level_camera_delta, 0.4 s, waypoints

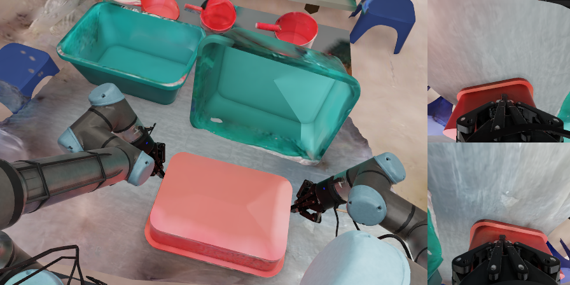R 314 876 348, -50 87 -1, 3 0 -100, 0. L -81 874 443, 43 87 -24, 47 1 88, 0. Camera 956, 7 84 54, 100 -9 0

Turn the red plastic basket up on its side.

R498485501500500501499 L502484499500501499500
